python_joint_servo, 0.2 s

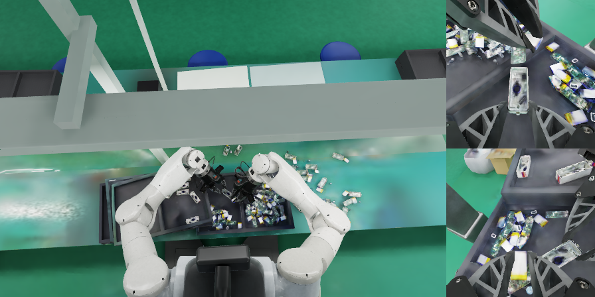R joints -51 -48 35 -93 7 18 85, 293 -65 148, -41 53 -74, 90 38 -23, 17. L joints 39 -65 -22 -71 -5 -5 -82, 349 -13 115, -42 -49 -76, -76 65 0, 22. Camera 78 -1 1315, 37 -2 -93, -6 -100 0
right.servo_j([-0.889, -0.838, 0.607, -1.615, 0.122, 0.318, 1.487])
right.gripper.move(0.017)
left.servo_j([0.676, -1.138, -0.384, -1.232, -0.086, -0.084, -1.432])
left.gripper.move(0.022)

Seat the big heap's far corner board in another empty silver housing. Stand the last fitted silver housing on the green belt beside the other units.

right.servo_j([-0.888, -0.838, 0.606, -1.615, 0.123, 0.318, 1.487])
right.gripper.move(0.002)
left.servo_j([0.673, -1.137, -0.380, -1.233, -0.089, -0.084, -1.429])
left.gripper.move(0.005)
